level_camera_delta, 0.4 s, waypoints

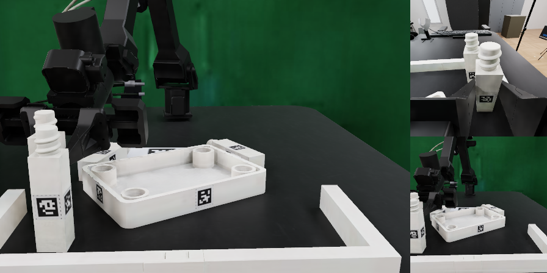R -169 156 477, -4 34 -94, -100 0 4, 26. Camera 230, 0 26 96, 100 -1 0

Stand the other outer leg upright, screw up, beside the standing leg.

R500504500500500500522
